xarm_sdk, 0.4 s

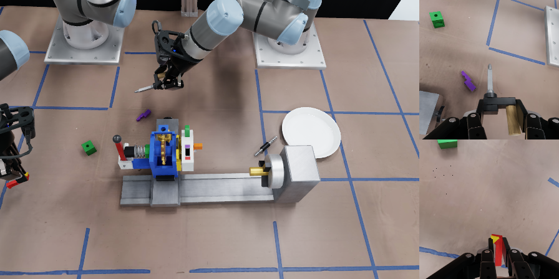R 582 -403 93, 26 5 -96, 88 39 26, 16. L 285 -81 115, -9 -56 -82, -96 -17 22, 45. Camera 869 17 792, -49 6 -87, 2 100 5
right.set_servo_cartesian([581.9, -403.3, 92.9, 164.8, 3.5, 113.1])
right.set_gripper_position(156)
left.set_servo_cartesian([285.2, -81.3, 114.5, 165.1, -31.5, -72.3])
left.set_gripper_position(434)

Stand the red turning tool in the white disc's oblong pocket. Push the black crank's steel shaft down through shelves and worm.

right.set_servo_cartesian([577.4, -391.4, 112.6, 160.7, -2.2, 102.5])
right.set_gripper_position(0)
left.set_servo_cartesian([309.0, -80.1, 142.3, 159.6, -24.0, -60.6])
left.set_gripper_position(42)
